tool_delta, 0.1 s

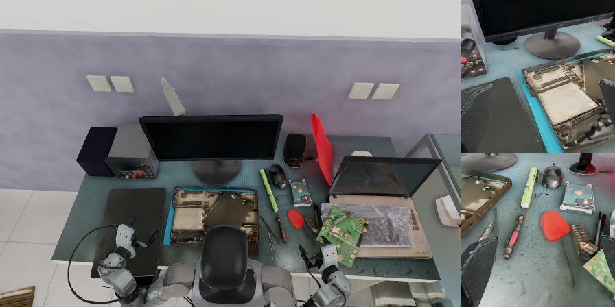R 280 978 283, -30 31 90, 95 2 31, 82. L -292 887 320, 39 25 89, 92 -1 -40, 82. Camera 1087, -1 83 56, 100 1 0

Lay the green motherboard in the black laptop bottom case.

R486515477486489475496
